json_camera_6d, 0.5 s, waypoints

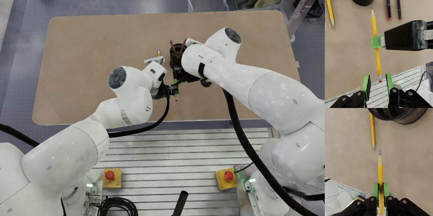R 62 -110 1158, -48 35 80, 88 20 44, 6. L 37 -54 1110, 50 10 86, 86 -20 -47, 28. Camera 1119, -2 -41 -91
{"right": {"position": [0.062, -0.110, 1.158], "rotation": [0.000, -0.915, 0.404, 0.876, 0.195, 0.441], "gripper": 0.006}, "left": {"position": [0.037, -0.054, 1.110], "rotation": [-0.126, -0.975, 0.185, 0.858, -0.200, -0.472], "gripper": 0.028}}

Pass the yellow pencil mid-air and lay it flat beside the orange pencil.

{"right": {"position": [0.062, -0.110, 1.158], "rotation": [-0.001, -0.915, 0.404, 0.875, 0.194, 0.442], "gripper": 0.000}, "left": {"position": [0.055, -0.053, 1.138], "rotation": [-0.126, -0.975, 0.184, 0.857, -0.200, -0.474], "gripper": 0.025}}
